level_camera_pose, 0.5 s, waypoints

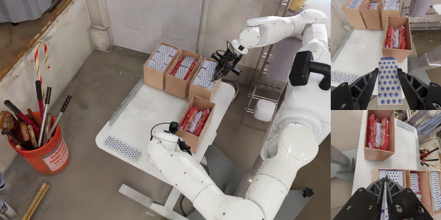R 221 1023 887, -46 87 -18, -84 -36 42, 0. L 36 1024 561, 18 83 53, 95 1 -33, 46. Camera 1211, 0 82 57, 100 0 0
R555756472454587482416464542000 L509756390518583553595501467046

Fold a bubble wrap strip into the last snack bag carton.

R555756472454587483416464541000 L512752387523583551590502456034
